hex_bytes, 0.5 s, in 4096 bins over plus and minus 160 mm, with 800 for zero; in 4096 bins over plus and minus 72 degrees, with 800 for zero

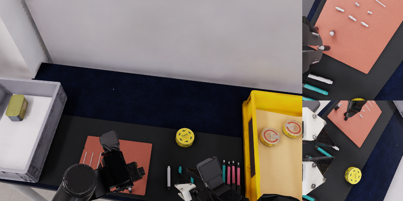R 112 869 283, -28 77 58, 88 -3 47, 26. L -52 917 293, 15 95 28, 91 -24 33, 9. Camera 1001, 0 83 55, 100 0 0

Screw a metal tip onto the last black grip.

6FAA1D9336FD550A93ADE7EA856980998729617FFF
